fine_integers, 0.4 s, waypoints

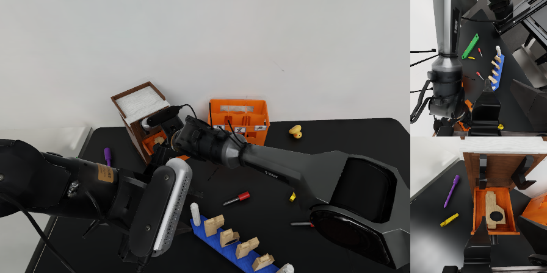R 403 149 155, 52 38 -76, 59 -81 0, 61. L 158 75 312, 16 -62 -77, -82 35 -45, 43. Camera 27 36 628, 65 3 -76, -1 -100 -4
40340,14900,15548,-26280,-8603,-9632,6072,15773,7498,31245,13785,-24302,9796,4285

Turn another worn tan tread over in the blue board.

43916,417,19790,-26482,-10120,-7335,6138,16456,-916,23600,9264,-27565,4548,4362
